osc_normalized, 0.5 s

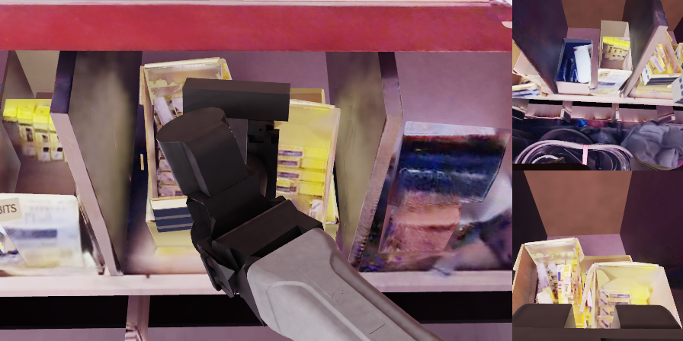R 577 -20 156, 86 -13 -50, -14 -99 1, 7. L 333 247 313, 73 0 -69, 0 -100 0, 73. Camera 153 0 829, 53 -4 -84, -7 -100 1

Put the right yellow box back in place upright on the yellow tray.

[-0.001, -0.003, -0.059, 0.004, 0.000, 0.001, 0.79, 0.000, 0.000, 0.000, 0.000, 0.000, 0.000, -0.99]
